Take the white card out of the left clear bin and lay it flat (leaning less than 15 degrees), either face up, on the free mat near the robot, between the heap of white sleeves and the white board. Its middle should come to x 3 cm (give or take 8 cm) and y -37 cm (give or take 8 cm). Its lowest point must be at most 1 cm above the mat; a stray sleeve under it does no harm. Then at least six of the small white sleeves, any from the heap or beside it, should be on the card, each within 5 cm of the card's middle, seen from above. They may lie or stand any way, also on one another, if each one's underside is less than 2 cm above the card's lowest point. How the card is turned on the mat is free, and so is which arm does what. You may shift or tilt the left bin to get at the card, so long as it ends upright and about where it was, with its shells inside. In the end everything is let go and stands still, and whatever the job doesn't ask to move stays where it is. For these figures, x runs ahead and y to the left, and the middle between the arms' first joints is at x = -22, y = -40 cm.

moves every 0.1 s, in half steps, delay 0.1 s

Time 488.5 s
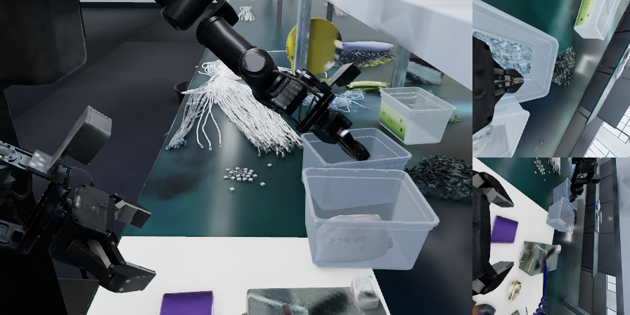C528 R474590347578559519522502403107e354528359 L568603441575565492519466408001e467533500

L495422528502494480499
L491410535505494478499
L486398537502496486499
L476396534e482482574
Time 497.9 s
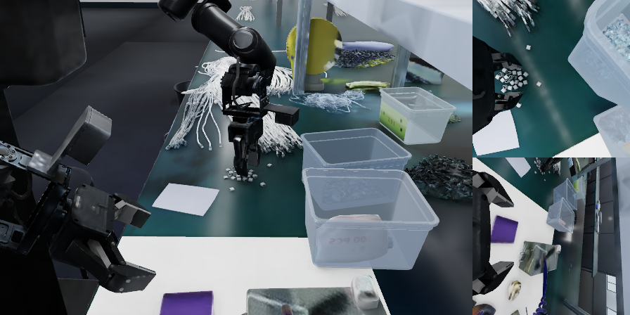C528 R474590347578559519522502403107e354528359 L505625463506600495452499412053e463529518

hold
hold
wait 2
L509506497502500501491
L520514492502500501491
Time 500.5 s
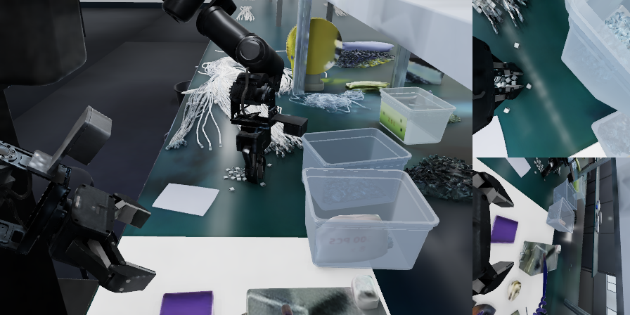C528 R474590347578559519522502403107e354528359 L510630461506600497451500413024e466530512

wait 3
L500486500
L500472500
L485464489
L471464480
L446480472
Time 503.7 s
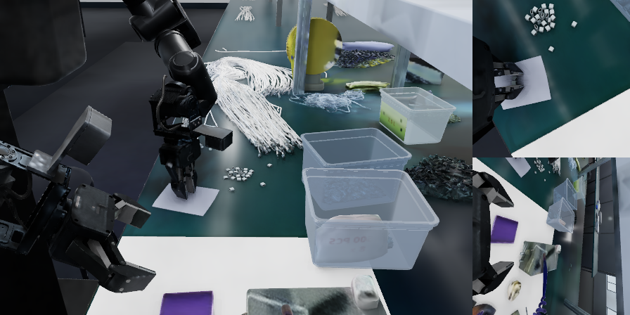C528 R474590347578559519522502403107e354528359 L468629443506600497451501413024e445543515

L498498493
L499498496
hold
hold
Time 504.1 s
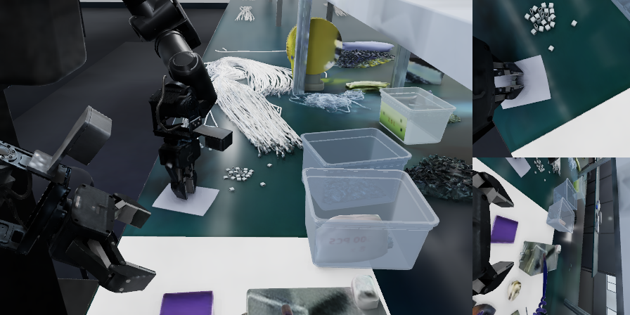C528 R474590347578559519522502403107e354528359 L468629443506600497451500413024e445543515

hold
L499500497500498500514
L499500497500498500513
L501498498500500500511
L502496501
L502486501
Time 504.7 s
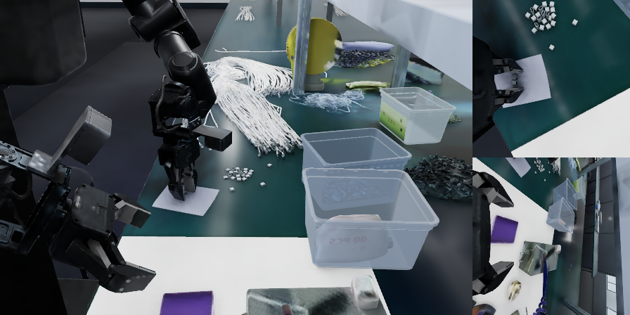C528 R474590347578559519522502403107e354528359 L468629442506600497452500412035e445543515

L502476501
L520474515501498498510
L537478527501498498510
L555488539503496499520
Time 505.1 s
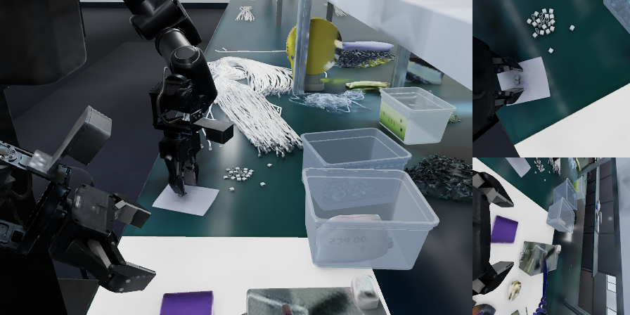C528 R474590347578559519522502403107e354528359 L470624444506600497452500412044e446542517

L562494541500496500515
L567500547501494498518
L569502548503494499511
L567506547503496499512
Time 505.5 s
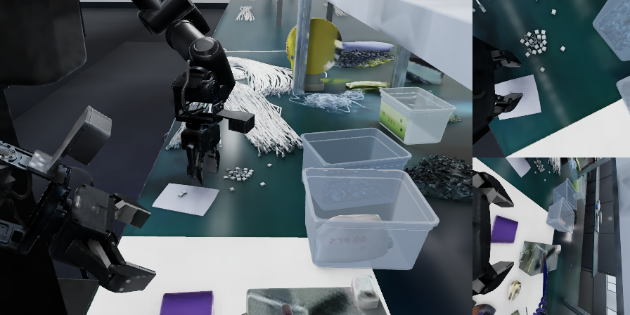C528 R474590347578559519522502403107e354528359 L481623451506600496454499411063e450539519

L569506548503496499507
L563506546503494499506
L555506539503494499500e513492498
L542506533e508496496
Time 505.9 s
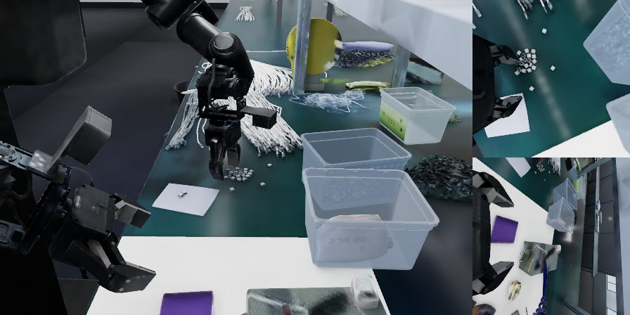C528 R474590347578559519522502403107e354528359 L494625460506600497457500410074e455535520

L532506523
L528504518
L524504516
L519504513501498498500
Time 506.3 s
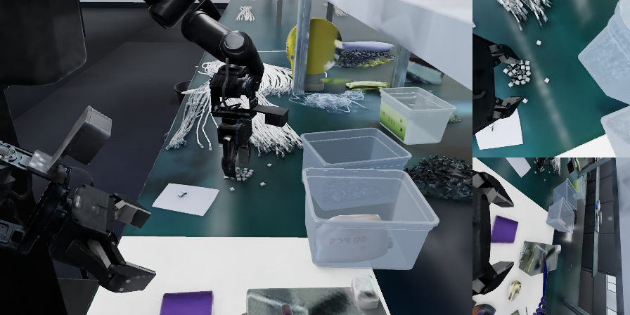C528 R474590347578559519522502403107e354528359 L500625463506600497458500409074e456534519

L513504513
L509504511
L511504512
L510504514
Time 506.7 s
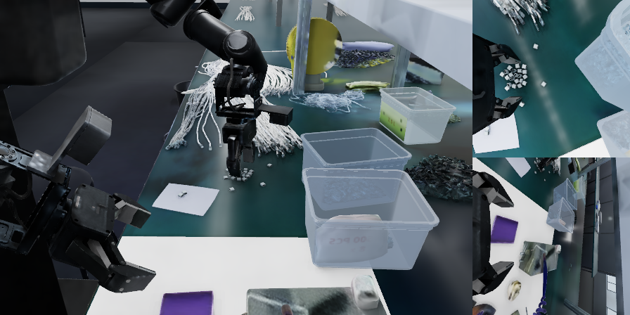C528 R474590347578559519522502403107e354528359 L502626464507600496458500409074e457534519

L511504512502498501500
L509504511
L504502506
hold
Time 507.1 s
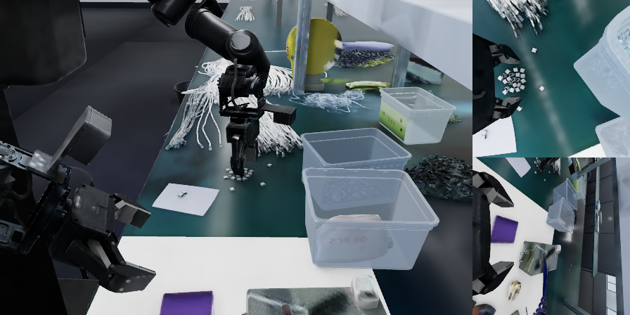C528 R474590347578559519522502403107e354528359 L504626466507600497459500409074e458533519

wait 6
L509508497500496500493
L518516495500494500493
L519514494500494500495
L512514496
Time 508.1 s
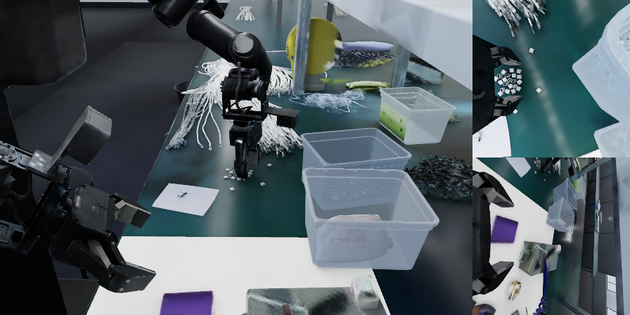C528 R474590347578559519522502403107e354528359 L505628466507600498461500408068e459533517

L505514497
L500514500
L500508500
L501506498
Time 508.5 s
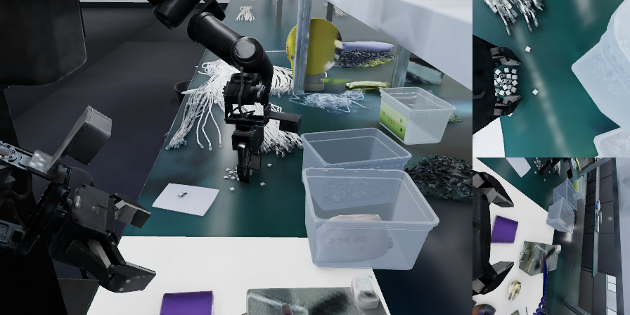C528 R474590347578559519522502403107e354528359 L506631465507600498462500407068e460534515

L501508498
L501504498500500500490
L500498500500500500490
L502496501500500500485
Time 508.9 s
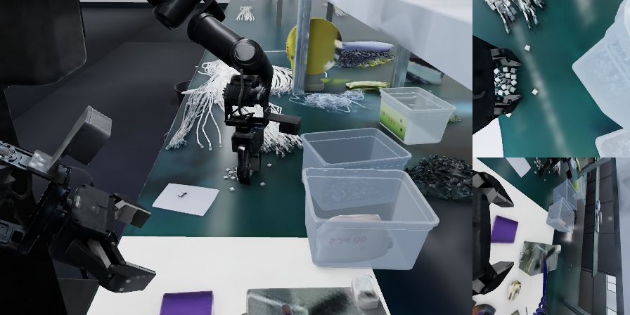C528 R474590347578559519522502403107e354528359 L506631465506600497462500408060e460534514

L501496503500500500489
L501496504500500500484
L501496504500500500489
L501498504500498500460
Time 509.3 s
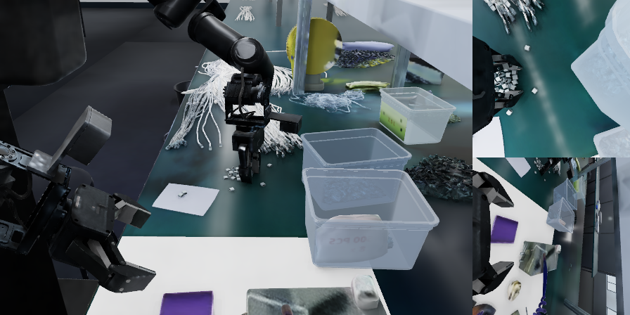C528 R474590347578559519522502403107e354528359 L507631465506600497462500408044e460534514

L499500502500498500460
L499500502500500500460
L499500502500500500460
L499500502500500500460
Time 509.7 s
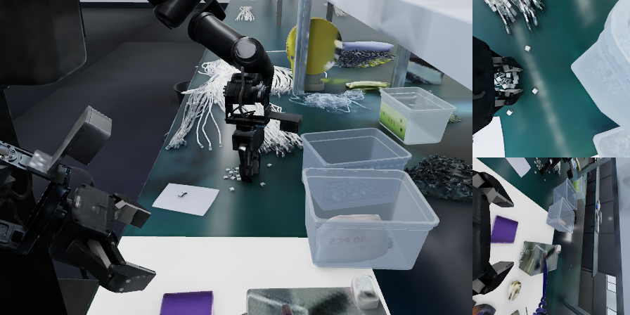C528 R474590347578559519522502403107e354528359 L506630465506600497462500407040e460534515

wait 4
L499486502
L500472500
L489466488
L474466477
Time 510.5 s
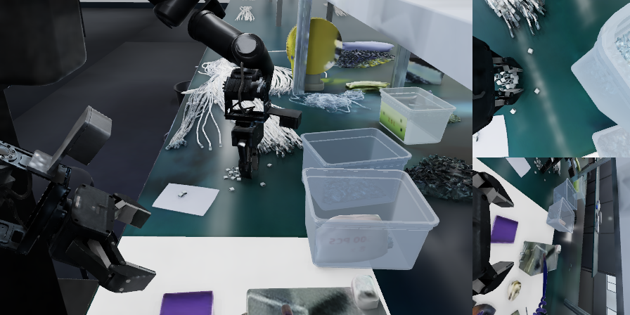C528 R474590347578559519522502403107e354528359 L506627465506600498462500407040e459534516

L453480464
L445492457
L437500454
L437500454
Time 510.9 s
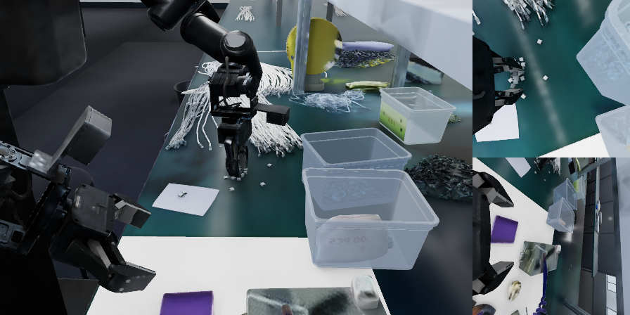C528 R474590347578559519522502403107e354528359 L495624458507600498462501407040e454537517

L438502450
L437504450e461530483
L436506452e459530482
L444508454
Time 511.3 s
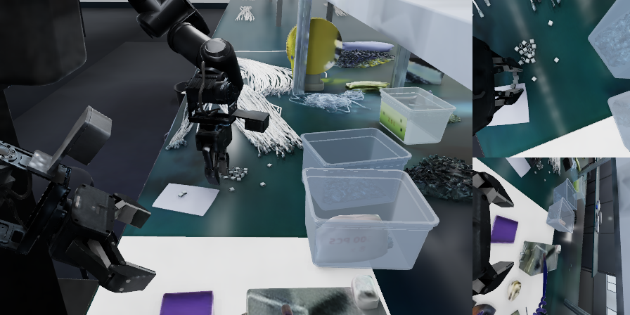C528 R474590347578559519522502403107e354528359 L483625450506600498462501407040e448541516

L463504467
L468504475
L472504476
L470506475
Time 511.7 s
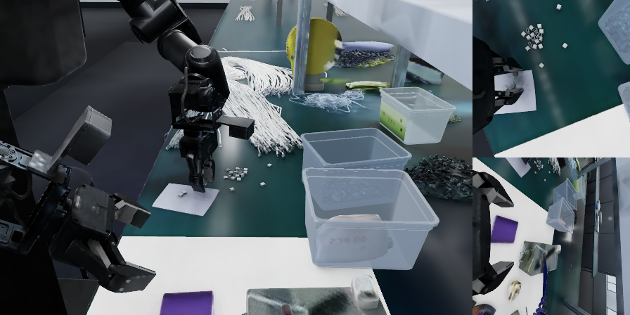C528 R474590347578559519522502403107e354528359 L477626445506600498462500407040e444544514

L477504480
L482502484
L489500488
L493504489
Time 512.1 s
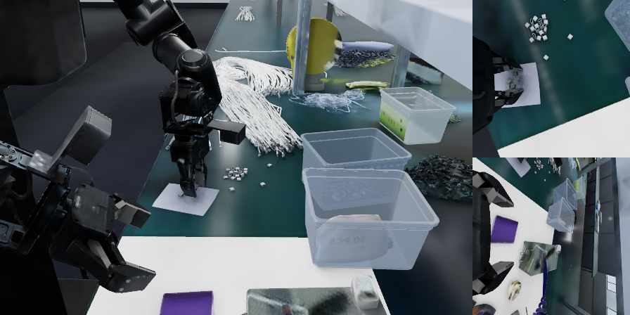C528 R474590347578559519522502403107e354528359 L473627442506600498462500407040e442546513

L496508492
L494510492
L494510494
L494510492
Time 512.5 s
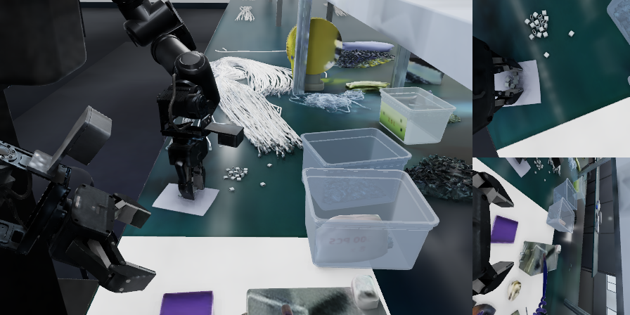C528 R474590347578559519522502403107e354528359 L472628441506600498462500407040e441546512

L496508494
L497504495
L499502496
L499500496
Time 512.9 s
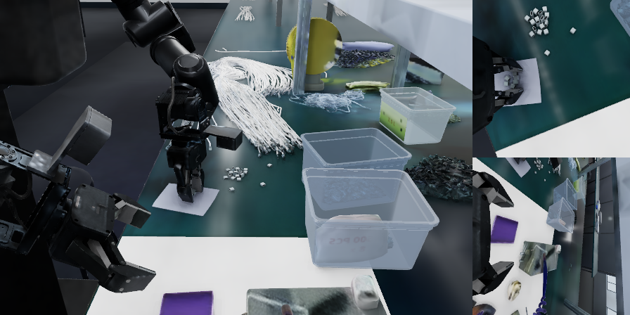C528 R474590347578559519522502403107e354528359 L472629441506600498462500407040e441546512

L499500496
L499500496
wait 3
L500500500501500498514
L500500500501500498513
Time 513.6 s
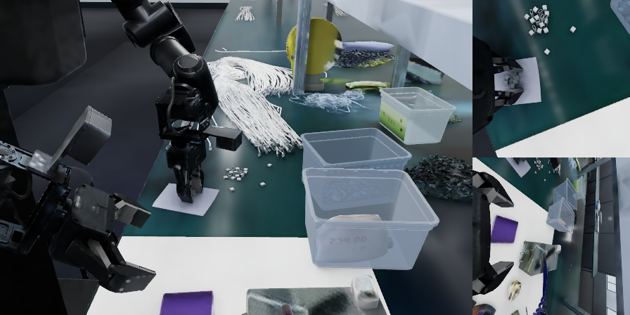C528 R474590347578559519522502403107e354528359 L472629441506600498462500407040e441546511

L498498499500500500511
hold
L501486498
L500474500
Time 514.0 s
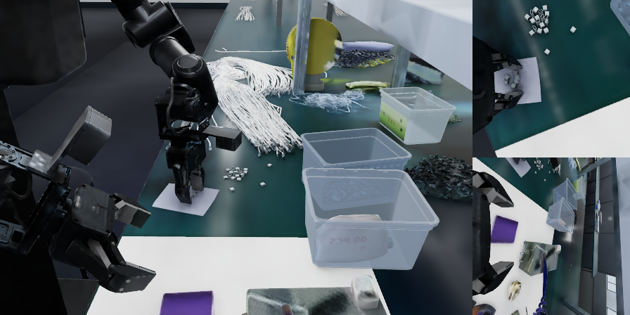C528 R474590347578559519522502403107e354528359 L472628440506600498462500407052e441546512

L499454504
L497440510
L487424519498500499515
L478414529498500499515
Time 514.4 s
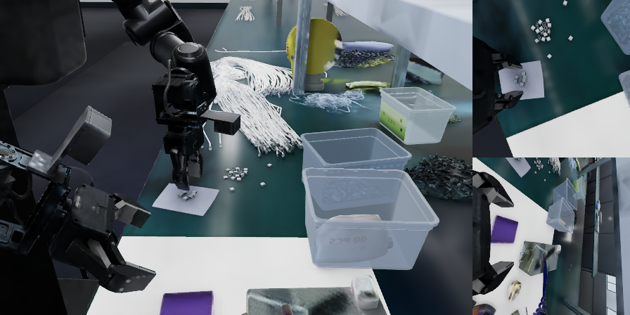C528 R474590347578559519522502403107e354528359 L470618441506600498462500407054e440545515

L481430525501500498516
L489450515501500498508
L495476509e514482521
L501494504e516486516
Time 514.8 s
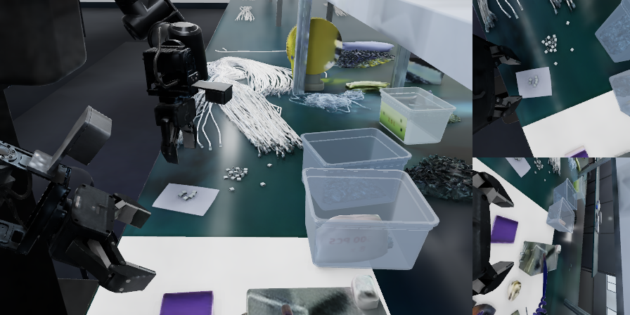C528 R474590347578559519522502403107e354528359 L467606445506600497463500407072e439543521

L503500505
hold
hold
hold
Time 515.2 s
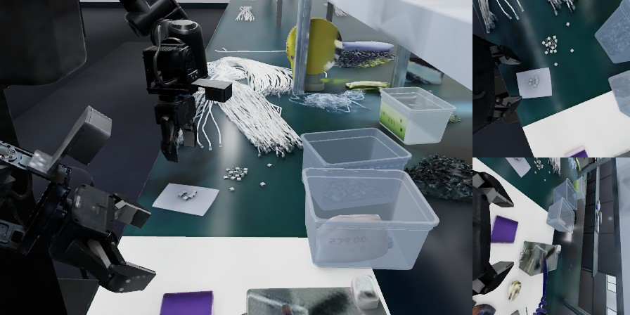C528 R474590347578559519522502403107e354528359 L467606446507600498462500407072e440541523

hold
hold
hold
hold
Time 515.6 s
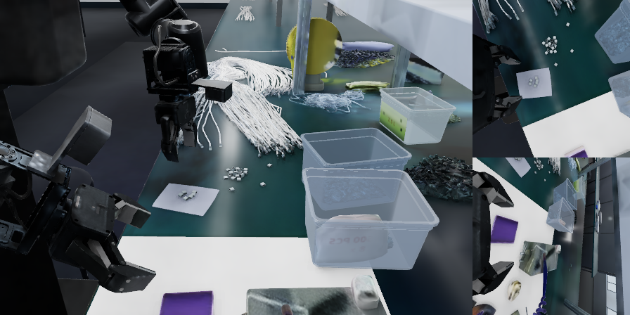C528 R474590347578559519522502403107e354528359 L467606446507600498462501407072e440541523

hold
hold
hold
hold
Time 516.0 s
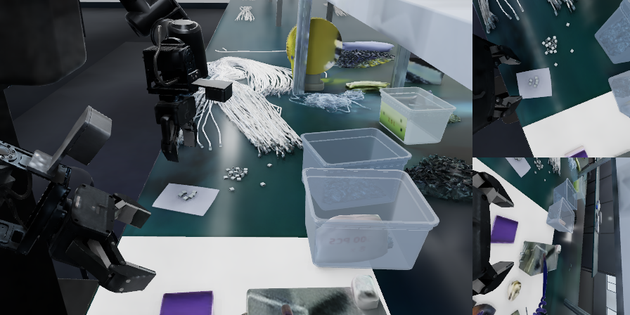C528 R474590347578559519522502403107e354528359 L467606446507600498462501407072e440541523

hold
hold
hold
hold
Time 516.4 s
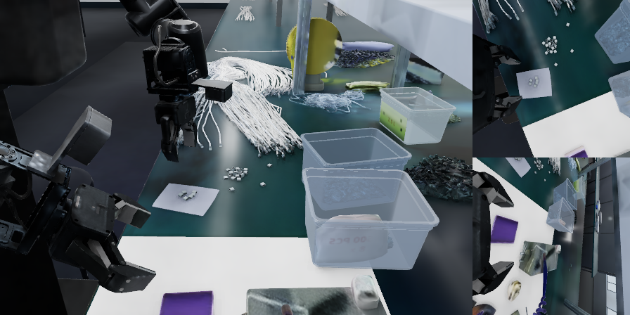C528 R474590347578559519522502403107e354528359 L467606446507600498462501407072e440541523

done
